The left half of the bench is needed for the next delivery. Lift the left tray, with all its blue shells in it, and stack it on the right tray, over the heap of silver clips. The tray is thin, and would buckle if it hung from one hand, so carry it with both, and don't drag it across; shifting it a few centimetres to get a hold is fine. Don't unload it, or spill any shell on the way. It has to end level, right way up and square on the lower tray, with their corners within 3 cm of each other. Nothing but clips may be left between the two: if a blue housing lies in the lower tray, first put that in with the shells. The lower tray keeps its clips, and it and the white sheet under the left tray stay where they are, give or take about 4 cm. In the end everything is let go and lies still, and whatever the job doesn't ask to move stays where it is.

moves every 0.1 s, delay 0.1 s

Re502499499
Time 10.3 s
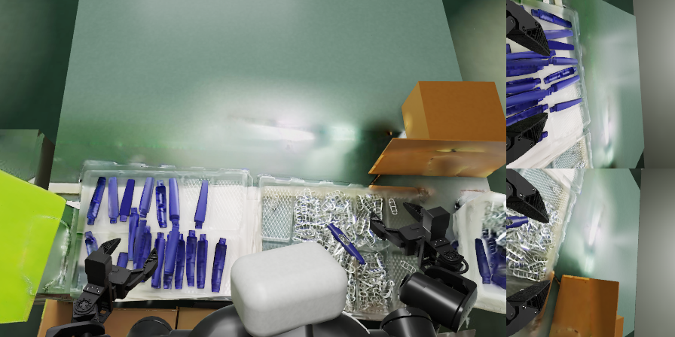C567 R593761335476557579597505525093e582752217 L428760310521557580597501474093e437723179

R501502500499498498500e507498497
R503505499499497495500e515495494
R503508499498495494500e523491490
R503511498497494493500e530488489
R505512499497493491500e536484489
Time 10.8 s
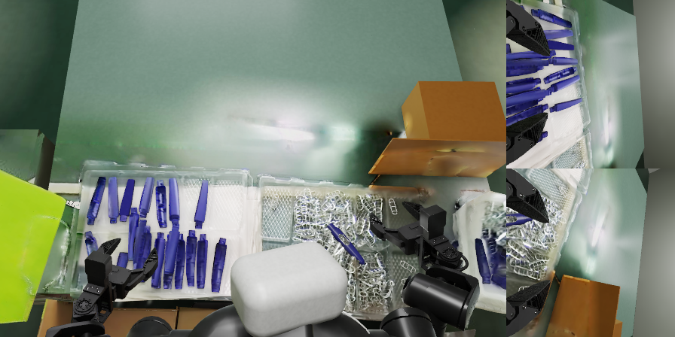C567 R593762335475559577595500531093e589749214 L428760310521557580597501474093e437723179

R503514497497491491500e541479488
R502516496496490491500e545474490
R501518495495490491500e548468493
R498518494495490492500e549464497
R496518492494490493500e548459501
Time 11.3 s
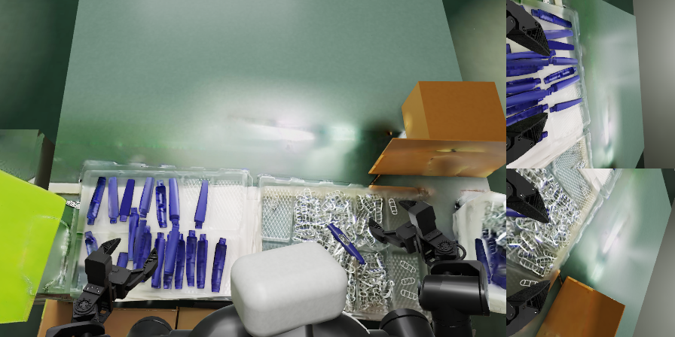C567 R593769335472567569588488547093e611736211 L428760310521557580597501474093e437723179

R494519491493490494500e547455507
R492519490493490495500e545452513
R491520488493492496500e540450518
R490520487492494496500e535451525
R489520487491495497500e530452532
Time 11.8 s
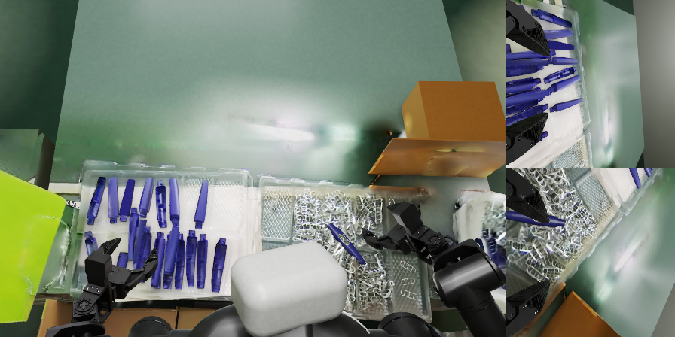C567 R588778330468576557578488561093e633713217 L428760310521557580597501474093e437723179

R488519487490496498500e525454537
R490520487490497498500e519457541
R490520488490499497500e513461543
R490521487490500497500e507467545
R490519487491501497500e503471544
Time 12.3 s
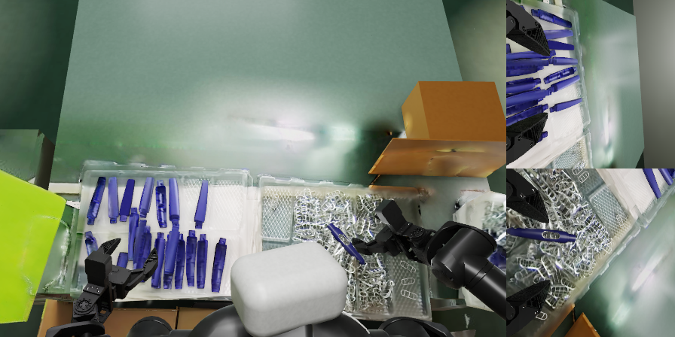C567 R581787325468585542575496566093e643692236 L428760310521557580597501474093e437723179

R492519487491502496500e499476542
R492518489492502496500e496482541
R493516491493502496500e494485537
R496514491494501496500e493489531
R496511493495501497500e493493525
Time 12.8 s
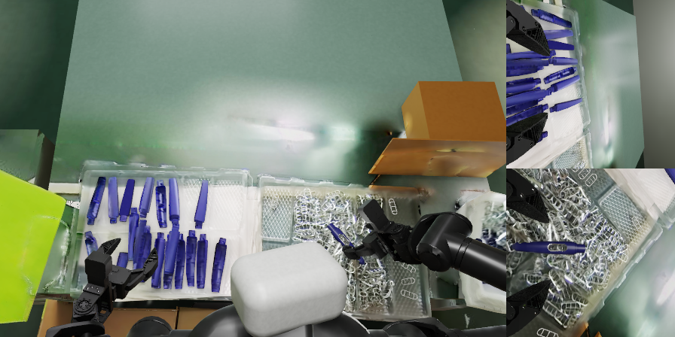C567 R577795319475592531578500563093e642681256 L428760310521557580597501474093e437723179

R498509494496501497500e495496518
R498506496e496498511
R499502499e499499504
hold
hold
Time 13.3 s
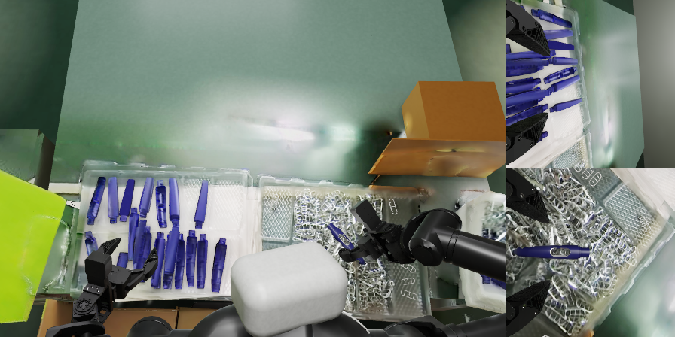C567 R576798317478594527578500562093e640679263 L428760310521557580597501474093e437723179

hold
hold
R500514501500502500465
R500529502500504500465
R501532496498502499471
R501526493498500499486
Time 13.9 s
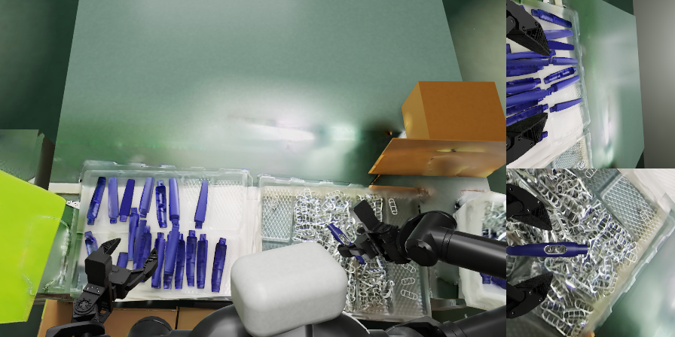C567 R576805319479593529580500560066e639681267 L428760310521557580597501474093e437723179

R500517497
R501513498
R500507499500500500460
R499503499500500500460
R499500500500500500460
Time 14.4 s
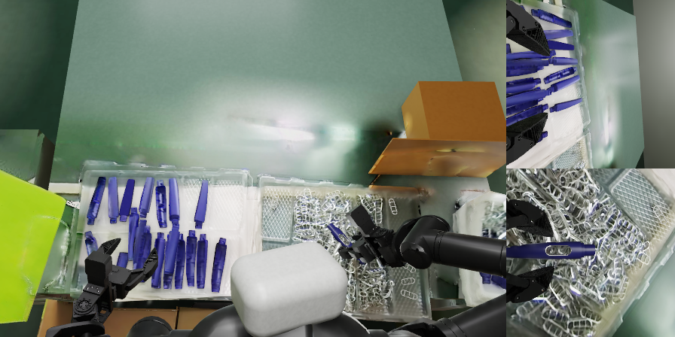C567 R576811318479594528580500559041e637683272 L428760310521557580597501474093e437723179

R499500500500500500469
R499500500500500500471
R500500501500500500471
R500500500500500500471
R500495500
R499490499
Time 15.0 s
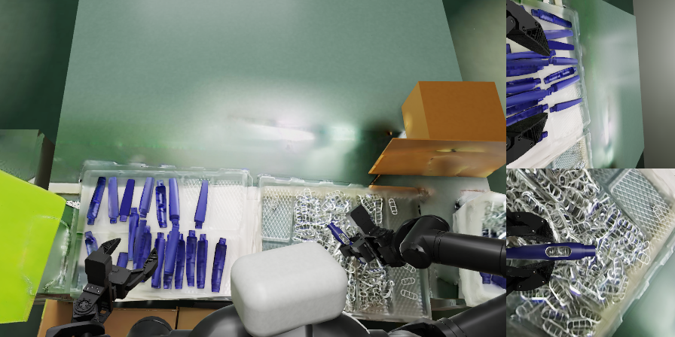C567 R576811318480594528580500559030e637683272 L428760310521557580597501474093e437723179

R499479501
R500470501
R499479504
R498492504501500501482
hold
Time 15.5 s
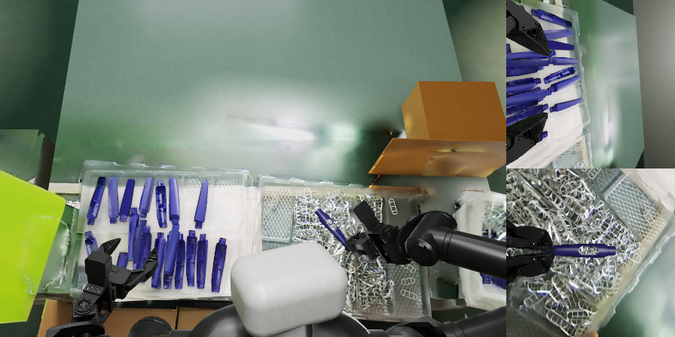C567 R576803318480594528581500559001e639680267 L428760310521557580597501474093e437723179

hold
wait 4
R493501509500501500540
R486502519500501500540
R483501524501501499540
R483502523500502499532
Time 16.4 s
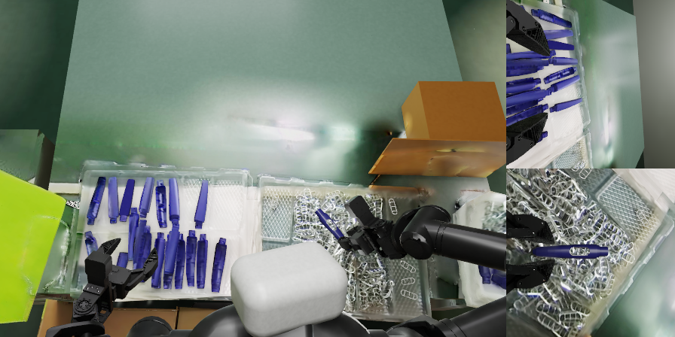C567 R572803323479594528581501558031e636679273 L428760310521557580597501474093e437723179

R483506522500502500520
R484508523501502500512
R491516511
R497521503
R501519497
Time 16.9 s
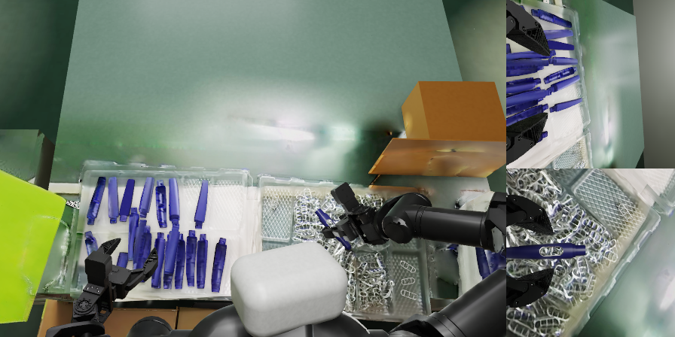C567 R565807332480593530583500556058e629681285 L428760310521557580597501474093e437723179

R500514497
R500507499499500500460
R500503499499500500460
R500501500500500500460
R500501499500499500469
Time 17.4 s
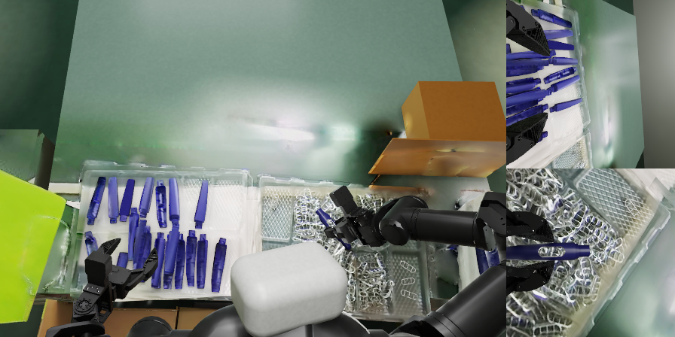C567 R565811332480594529583500555031e627683286 L428760310521557580597501474093e437723179

R500501499500500500470
R500501499500500500470
R500501499500500500470
R500496499
R500491499
R500479501
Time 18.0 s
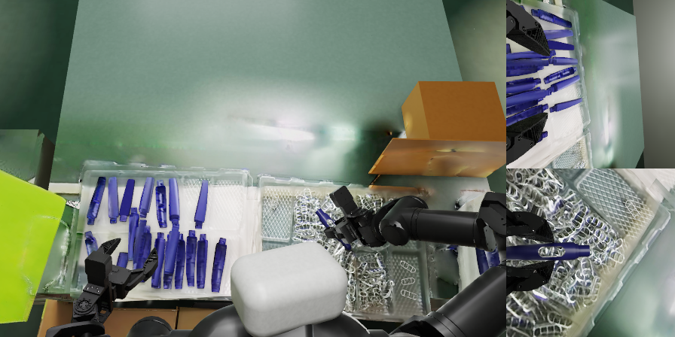C567 R565811331480594529583501556031e628683286 L428760310521557580597501474093e437723179

R500470502
R499478504
R499491504
R500498501
hold
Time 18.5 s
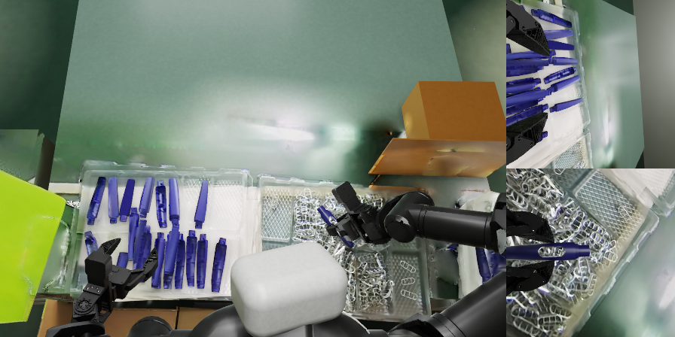C567 R565803332480594529583500556031e630679284 L428760310521557580597501474093e436724180

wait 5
R497499501499502500490 L493505500497500500460
R493498502499504501490 L486510500494499499460
R485497505500505502490 L477513502492498499460
R480497506500506502490 L472516503490498499460e458500519
R473497506499506502490 L470516504490499499473e456496521
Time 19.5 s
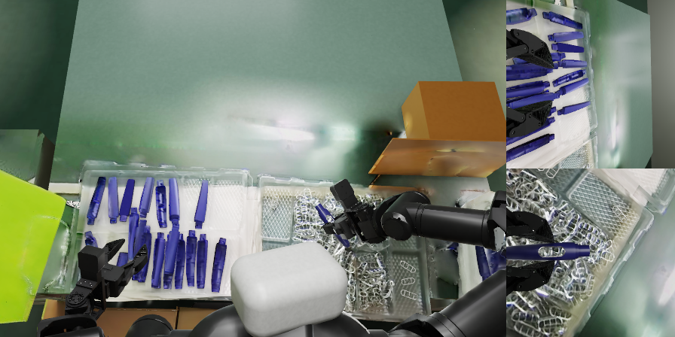C567 R562802333481594529586502550031e628679285 L422765310521564574597495476051e429726184

R470497507499506503490 L467517502490499500483
R468497508500506503490 L470516503491498499493
R467498508500506502490 L472516503491499499500
R465499507499505502490 L473515503491499499500
R465499508499505502490 L474515502491499499500
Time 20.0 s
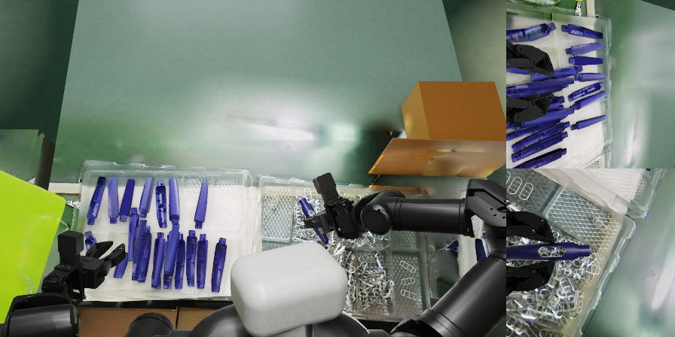C567 R547800336481593530592506540031e621682293 L407774310521576562597490480030e412725195

R466500508500505502490 L476514503492499499500
R465500508500504502490 L477515502492499499500
R465501507499504502490 L478514502492499499500
R465500509500505502490 L478514501492499499500
R465501508500505502490 L479513501493499499500e479484517
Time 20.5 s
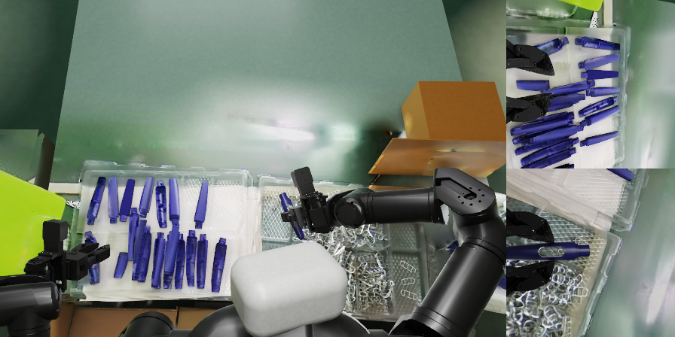C567 R530800340481593532594509532031e609686302 L395782311521584550598485483030e401722205

R465502507499504502490 L479514501492498499500e479483517
R465502508499505502490 L478515500492499499500
R465502509500505502490 L479514500492499499500
R465504508500505502490 L480514500492499499500
R466504507499505502490 L481513501492499499500
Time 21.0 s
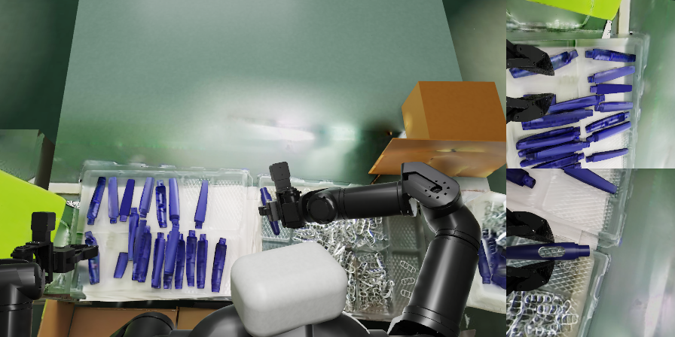C567 R513800345481593533597511523031e597691308 L385788311522589539597481488030e392715215

R466505507499505503490 L480514501492499499500
R466505508500505503490 L480513501492499499500
R466507507499505502490 L481514501491498499500
R465508507499506502490 L481514501491498499500e486479531
R466509508500506502490 L482514500490499499500e487476534
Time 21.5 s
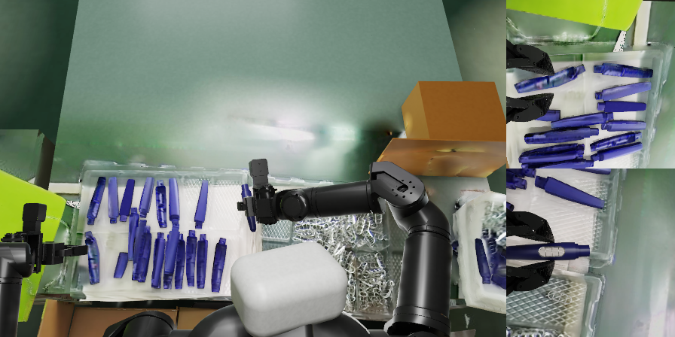C567 R496803349481592533598515514031e583698311 L375795312524593527597477493030e385709228

R468511507499506502490 L479515498489499500500
R469515506499507503490e473527494 L481515499489498499500
R470517507499508503490e474530491 L481515499488498499500
R477519502498508503490 L483512497488498500500
R483516502499506502490 L487510499490499499500e509516533
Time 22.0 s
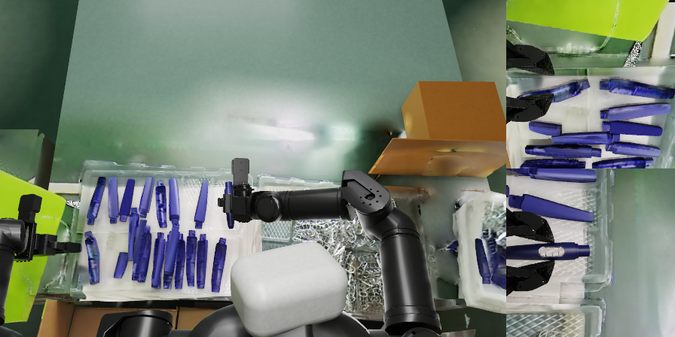C567 R481810352482592535598519503031e569708309 L367802311526596510597474500030e382700247

R491512502499504502490 L495507503494499499500
R494508500499503502490e497514493 L501505504496499499500
R498504500500502501516e500511495 L500502502
R499502498499501500516 L501501502
R500501500500500500514
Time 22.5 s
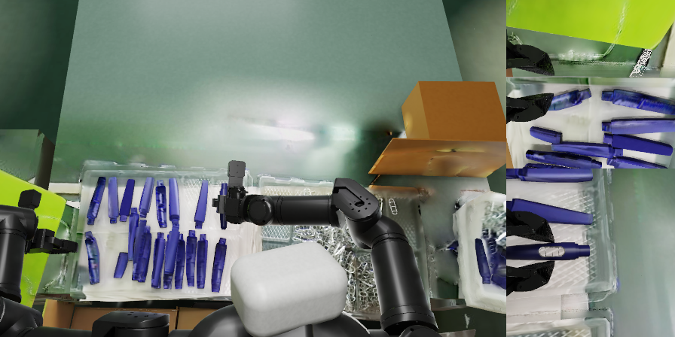C567 R478814353482592535598521497035e564714306 L364805312527596501596473504030e385705256

R499500500500500500506
hold
hold
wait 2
R499492500
R500486500
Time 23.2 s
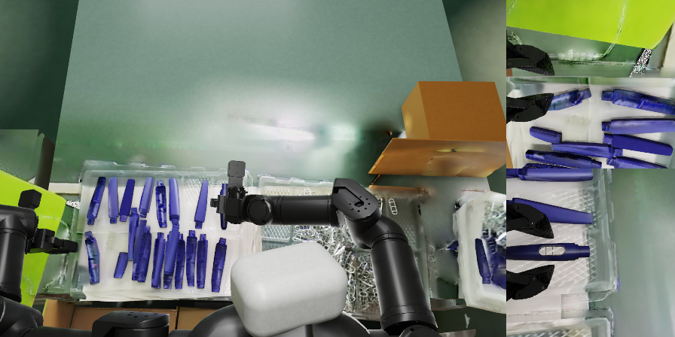C567 R478814353482592535598520497045e565714306 L364805312527596501596473504030e385705256

R499484501
R500490502e507503499
R500492501500500501484e506505498
R500494499499501501484
R501494499500500500488
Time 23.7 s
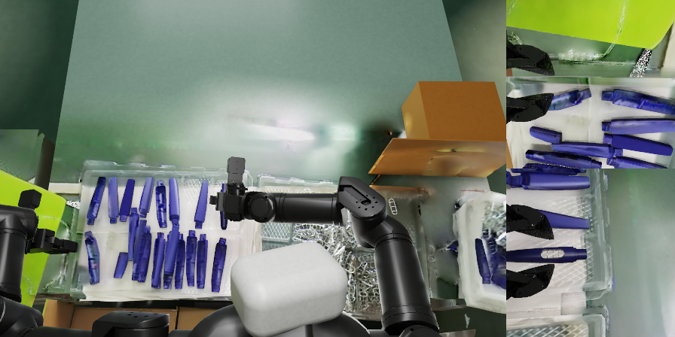C567 R478808353482592535598521497038e567713307 L364805312527596501596473504030e385705256

R500493499500500500495
R501493501
R500493502
R500494501e504505498
R501495501e504507497
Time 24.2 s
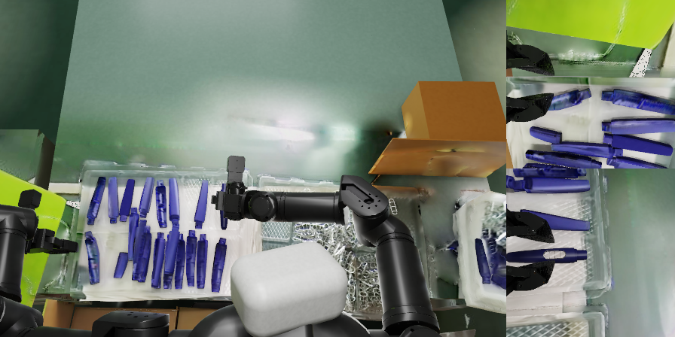C567 R478805353482592535598521497030e568712307 L364805312527596501596473504030e385705256

hold
Le498495500
Le498495500
L497499499
hold
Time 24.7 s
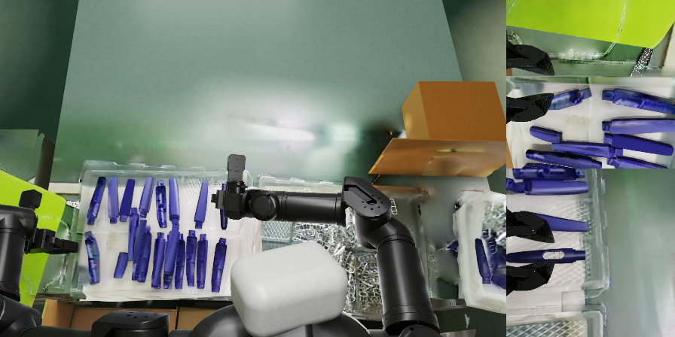C567 R478804353482592535598521496030e569714307 L364805311527596501596473504030e385705256

hold
hold
hold
hold
hold
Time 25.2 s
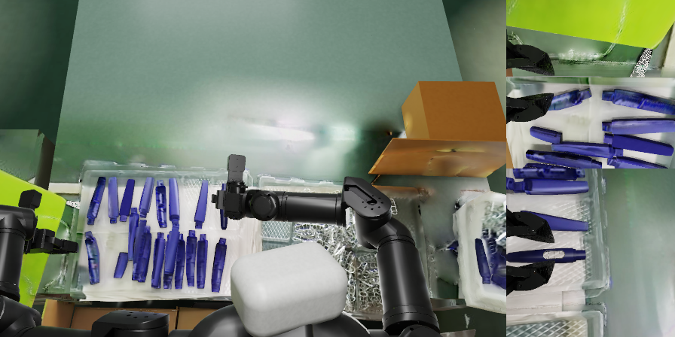C567 R478804353482592535598521497030e569713307 L364805311527596501596473504030e385704256

hold
R505503496498499500500e504498501
R519509487491496500500e514491504
R534511477483495501500e525483506
R540503474480496502500e531478506
R534495475481497504500e528479505
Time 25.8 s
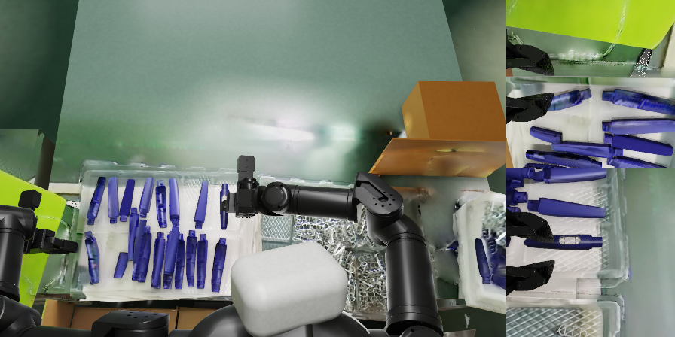C567 R487808344479596516598522498030e575710308 L364805311527596501596473504030e384704256

R520492484488499504500e519485503
R509495497496500502500e508493501
R501498500
hold
hold
